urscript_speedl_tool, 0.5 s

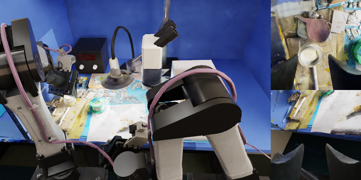R -111 513 348, -48 11 87, 71 63 31, 40. L -293 500 595, 16 79 59, 97 -3 -23, 55. Camera 557, -3 63 77, 100 4 0

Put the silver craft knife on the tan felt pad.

speedl(in_tool([0.000, 0.000, 0.000, 0.00, 0.00, 0.00]), a=5) # right
rq_move(137) # right
speedl(in_tool([0.001, -0.001, 0.000, 0.00, 0.01, 0.00]), a=5) # left
rq_move(91) # left
